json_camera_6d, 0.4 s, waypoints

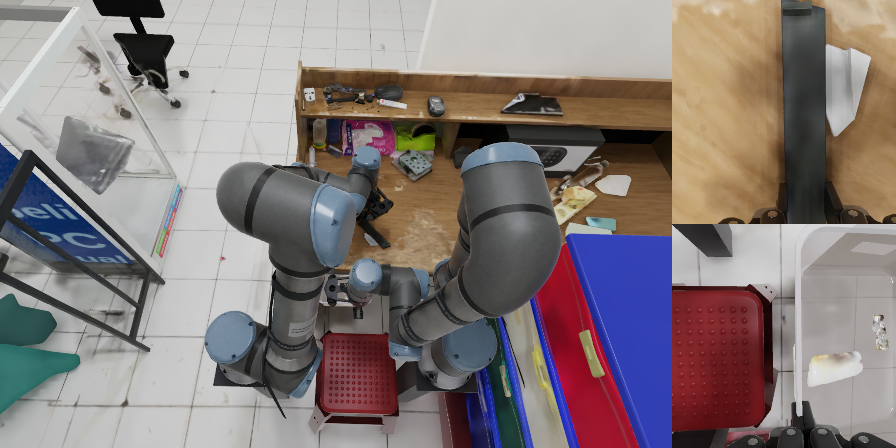R 64 251 1120, -2 43 90, 3 -90 43, 3. L 88 -15 1200, 2 52 85, -78 54 -32, 27. Camera 1034, 2 -52 -86
{"right": {"position": [0.064, 0.251, 1.120], "rotation": [-0.999, -0.033, -0.010, 0.025, -0.901, 0.432], "gripper": 0.003}, "left": {"position": [0.088, -0.015, 1.200], "rotation": [0.629, 0.658, -0.414, -0.777, 0.543, -0.317], "gripper": 0.027}}

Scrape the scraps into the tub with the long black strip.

{"right": {"position": [0.064, 0.251, 1.120], "rotation": [-0.999, -0.032, -0.009, 0.025, -0.901, 0.432], "gripper": 0.000}, "left": {"position": [0.058, 0.003, 1.187], "rotation": [0.629, 0.659, -0.412, -0.777, 0.545, -0.315], "gripper": 0.000}}
